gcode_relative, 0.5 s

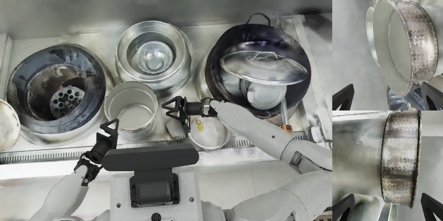R 499 -51 178, 12 97 -21, 5 21 98, 83. L 404 153 259, 82 -42 -38, -31 23 -92, 83. Camera 12 -23 1336, 39 -2 -92, -8 -100 -1

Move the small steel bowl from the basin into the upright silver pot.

T1 G91 G1 X3.8 Y-10.4 Z-4.1 A-8.8 B2.1 C2.8 S84.0
T2 G91 G1 X34.6 Y-4.4 Z7.7 A3.4 B5.1 C-5.0 S71.6
